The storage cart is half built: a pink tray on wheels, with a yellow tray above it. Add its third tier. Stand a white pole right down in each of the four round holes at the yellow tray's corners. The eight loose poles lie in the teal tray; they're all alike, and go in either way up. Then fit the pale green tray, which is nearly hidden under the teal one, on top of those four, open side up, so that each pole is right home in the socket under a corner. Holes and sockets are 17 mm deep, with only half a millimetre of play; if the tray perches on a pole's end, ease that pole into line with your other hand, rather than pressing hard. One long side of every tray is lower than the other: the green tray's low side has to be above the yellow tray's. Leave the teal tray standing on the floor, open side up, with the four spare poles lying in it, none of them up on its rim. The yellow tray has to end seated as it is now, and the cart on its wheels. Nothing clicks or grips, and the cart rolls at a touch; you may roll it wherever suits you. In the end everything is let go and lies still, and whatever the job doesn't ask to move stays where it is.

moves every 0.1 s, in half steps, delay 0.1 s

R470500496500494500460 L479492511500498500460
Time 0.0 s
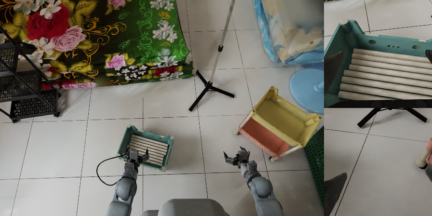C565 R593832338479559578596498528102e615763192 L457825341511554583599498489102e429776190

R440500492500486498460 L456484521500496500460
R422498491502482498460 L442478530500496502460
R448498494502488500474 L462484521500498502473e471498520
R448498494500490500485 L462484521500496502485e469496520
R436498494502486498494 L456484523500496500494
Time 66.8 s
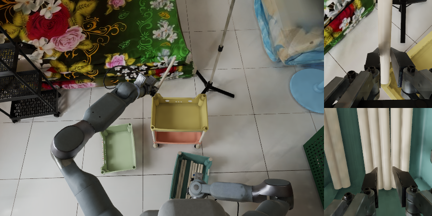C565 R537874276500600499598500479021e619762266 L487779412544574551576500435014e408692301

R500518498 L491506485519500481490
R500518496 L497504484521500479490
R500516496 L497506484521500479490
R500514496 L497508484521500479490
R498512498 L497508484521500479490
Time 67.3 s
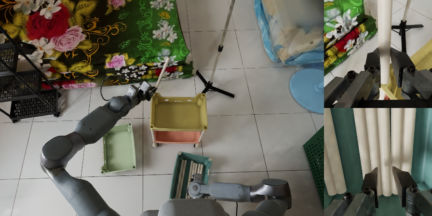C565 R537878276500600500598500479021e617763266 L485778411555552565576500435014e398700294

R498510498 L495508484521500479490
R500508498 L495510484521500479490
R500510498 L493512485521500479490
R498510498 L491514485521500479490
R498508498 L487516487521500479490
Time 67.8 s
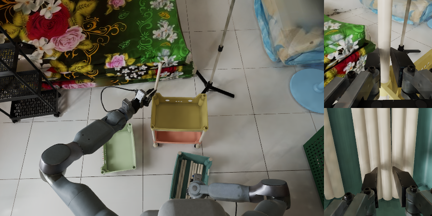C565 R537880276500600500598500479021e617764266 L484776408563524574576500435014e394710290

R500510496 L487518489521500479490
R500512496 L489518491519500481490e505572488
R502514496 L492520493513500489490e503564484
R502512494 L490516497507498492490
R502512494 L496506500504498496490
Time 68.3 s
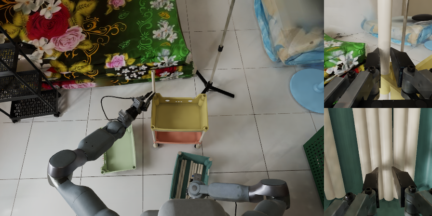C565 R537880276500600500598500479019e616764266 L482779406566502575575500434014e394724287

R504510496 L498504498
R500500500 L500500500
R500500500
hold
hold
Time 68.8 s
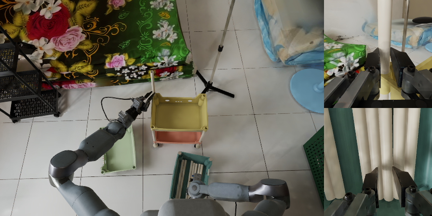C565 R537880277500600500598500479020e616764266 L481779406565500576576500435014e395725287

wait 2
R498496500 L498504498
R498492500 L498508498
R502492496500500502500 L498506498
R507494492 L498506498e495522486
R506500494 L500506498e493526481
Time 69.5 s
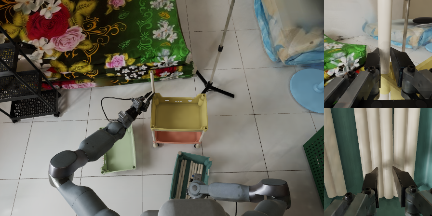C565 R537879276500600500598500479020e617763266 L481779406565500576576500435014e395726287

R498506496 L498506500
R500510498 L498506500
R500512498 L498506498
R500512498 L498506498e497518488
R498512498 L498506498e497522486
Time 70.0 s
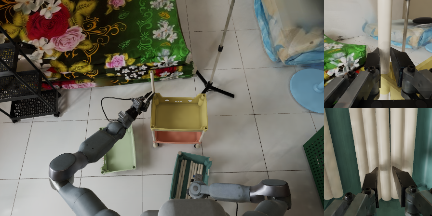C565 R537880276500600500598500479020e617763266 L481779406565500576576500435014e394729285

R498516498 L498506498
R500516496 L500506498
R500500500 L500500500
R500500500
hold
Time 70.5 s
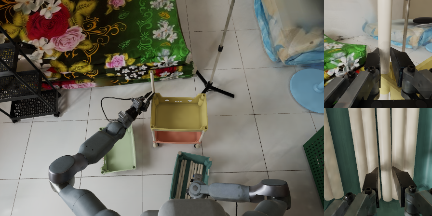C565 R537881276499600500598500479020e617763266 L481779406565500576576500435014e394731283

hold
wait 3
R500500500500500500505
R500500500500500500505
hold
hold
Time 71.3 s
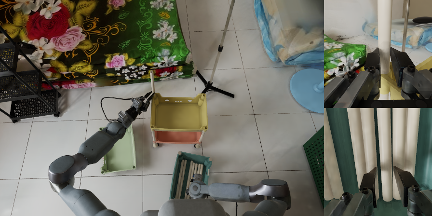C565 R537881276499600500598501479024e617763266 L481779406565500576576500435014e393731283

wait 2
R502502498
R502502496502500498500
R502506496
R500508494
R500510498
R500510498
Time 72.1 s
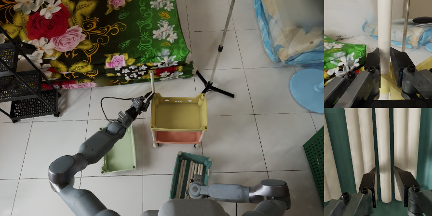C565 R538882276500600501598500479025e617764266 L481779406565500576576500435014e393731283

R498508498
R498504498
hold
hold
R498502498500500500475 L500500500500500500516
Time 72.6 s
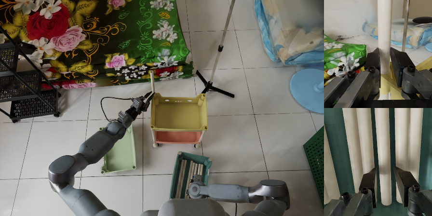C565 R538883276500600501598500479025e616764266 L481779406565500576576500435014e393731283

R498502498500500500475 L500500500500500500516
R500500498500500500486 L500500500502500500513
R500500498500500500487
R500500498500500500486
hold
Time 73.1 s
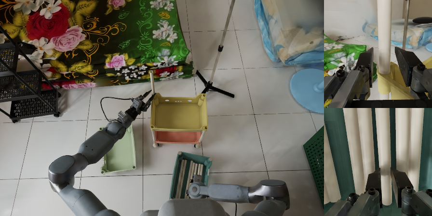C565 R537883276500600501598500479014e616764266 L481779406565500576576500435029e393731282

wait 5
R502472502 L481500479
R502442506 L461500455498498500500
R497426512 L450506442
R493448512 L475504458e473506456
R497450514 L479510456494498500500e473508452
R503438516 L470508448490492499500
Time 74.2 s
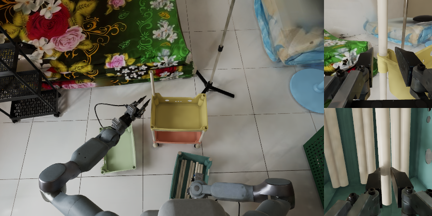C565 R538870276501600500598499479014e620760267 L473780396564501577577500436029e386729274

R500426526 L462514439490492501500
R497450520 L485508455494496502500
R508456527e517468517 L483514455490494501500
R524450532504500500490e525456518 L476516444486492501500e474488444
R529442546508498499490 L468524436484490503500e472484436
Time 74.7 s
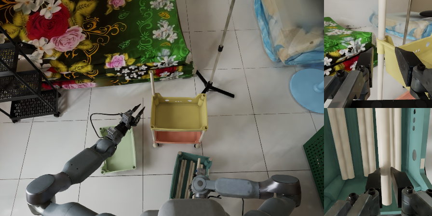C565 R540857281500600501598500479014e624753269 L465783385558508581581496442029e379725263

R516462523 L483510457492494501500
R522470530506500500490 L487510455492494501500
R537466539508500499490 L478516444488490503500
R547460549512502497490e532448496 L475526432484490503500
R528472534508500499490e520462503 L489516453488494501500
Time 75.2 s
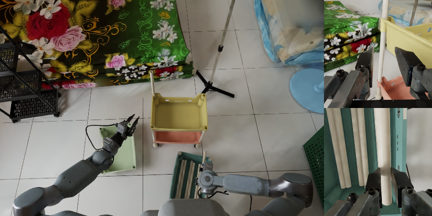C565 R548847290502600507598500479014e631744269 L457787372550518585586493450029e374721251

R528474530506498498490 L503522454486496503500
R538468537508500499490 L510530443482494505500
R547462547512502499490 L513536431479492507500
R528472534508500501490 L515522453488496503500
R528472532508500499490 L529522460486500503500
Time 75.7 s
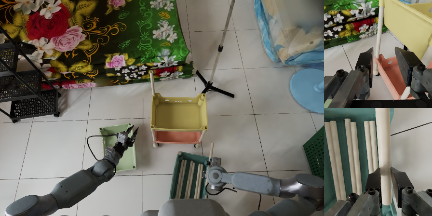C565 R558840299504599514598500479014e637734266 L457794359543532584590490457029e372716245

R535466539510500499490 L535534456481498507500
R545460549510500499490e523454482 L548534449481498507500
R528472534508500499490e515466491 L537522462488500503500
R530474532508500499490 L539522465486500503500
R538468535508498499490 L539534459481498507500
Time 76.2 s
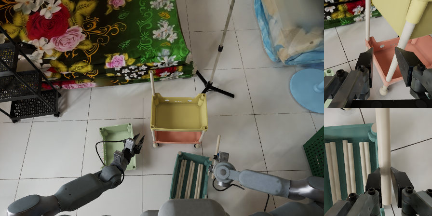C565 R566833307505598521598500479014e642727262 L464802349539545580591490461029e373718246

R549460550510500497490 L555534452481500507500e509532515
R528472536508500499490 L536522466488500505500e508526507
R526472536508500501490 L538518469488500503500
R533464542510498501490 L541530463483498507500
R540456555512498499490 L553534454480500505500
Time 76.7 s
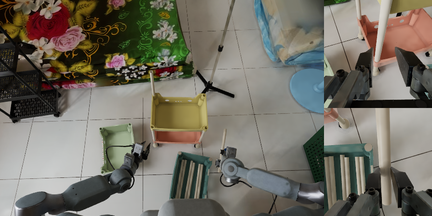C565 R575825316506596528598500480014e645720256 L473810341534559573593491464029e375724250

R525472538508498499490 L536522466486500503500
R517470543508494499490 L534522466488500505500
R514464553510490501490 L541532457483498507500
R517454567514490501490 L554536450479500507500
R515470545508494499490 L534524466488500503500
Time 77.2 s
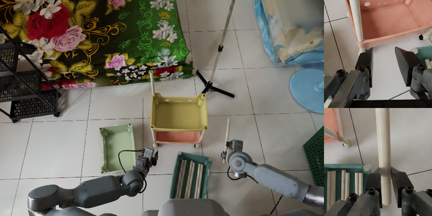C565 R581817327504593536599501486014e647716251 L483818331529571564594491467029e380733258

R503470546506492500490 L534520470488500503500
R494464556508486503490 L539534459481498509500
R493456570512482503490 L551534455481500507500e544558531
R497470548508488501490 L532522472490500503500e527540512
R497470548506490500490 L528524472488498505500
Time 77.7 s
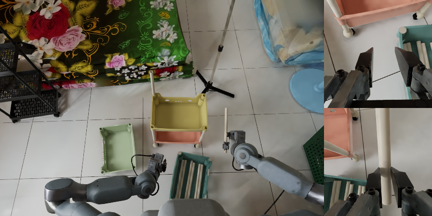C565 R581809340498591542600503498014e647714251 L493825321525580554595492470029e388744266

R488464557508484501490 L537532462483498509500
R491456570510482501490 L551534457481500507500
R495470546506490502490 L532522472488500503500
R497470548508490503490 L530522474488498505500
R490464557508484503490 L535532464483498509500
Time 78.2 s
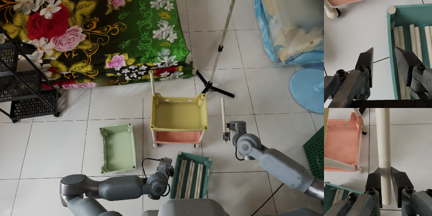C565 R578802351492588547599504511014e647713254 L502832313519588543596493472029e399753272

R489456567510482501490e494480528 L549536457481500507500
R495468548508490501490e494478522 L528524474488498505500
R499472544506490500490 L530524474488498505500
R492468556506484500490 L537532464483498507500
R491458568510482501490 L547536457481498507500
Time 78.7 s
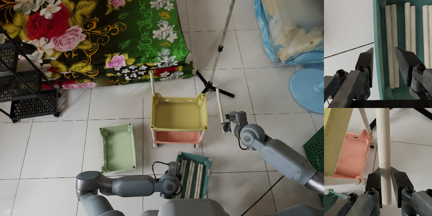C565 R576794364484585550597504525014e646710259 L511840303513594530597495475029e411762277

R495468548508488503490 L528526474488498505500
R497470544506490502490e492472522 L528526474488498505500
R492464556506484500490e488466533 L535532464483498509500e558508530
R493454570510482501490 L547536457481498509500e570506537
R499470546506490500490 L525524482491500507500
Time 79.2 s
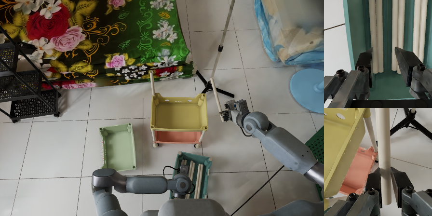C565 R572785377474581553592503540014e643706265 L522847293507599516597497477029e425768281

R499474544506490500490 L517532481492500505500
R492468554508484501490e484466533 L520544467485498507500e541500519
R494460564508486503490e479456539 L525550460483498507500e547500521
R503470546506490500490 L513534483494500506500
R503476538506492498490 L501534490496500504500
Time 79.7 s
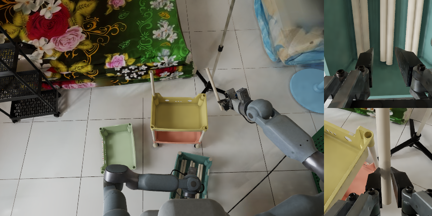C565 R570778390466577553586502551014e640700272 L528857285501600505598500478029e437769285

R500480534504492500490 L497536486e507494511
R494476534504492502490e482466525 L493536483e507490513
R500480530504494500490e483460521 L495526492498502502500
R502484524502494498490 L496520496
R503488520 L498516496
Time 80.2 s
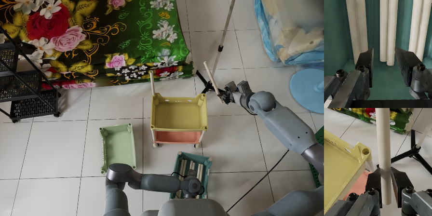C565 R569773397462576553582501558014e637694277 L528864282500600502598500478029e439769286

R501488518504498500490 L499516492498500500500
R499488516504496500490e489474511 L499514490e507492513
R497490514e485468513 L498514494e509488515
R501488514502496498490 L496512500500502502500
R501492510 L498508500
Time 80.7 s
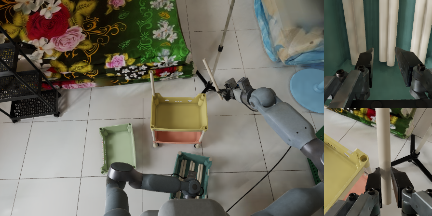C565 R569771400460575553580500560014e634690280 L528868280500600501598500479029e440768287

R502496506
R500496504e494488504
R498496502e496488504
R500496502
R498496502
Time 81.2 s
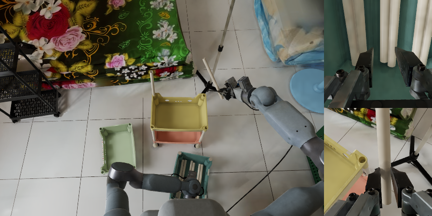C565 R569771401460574553579499561014e633688281 L527869280500600501598500478029e441768287

R498496502
R498496502
R498496502
R498496502
R498496502
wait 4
R475502510 L500500500500500500492
R451506519498500500490 L500500500500500500492
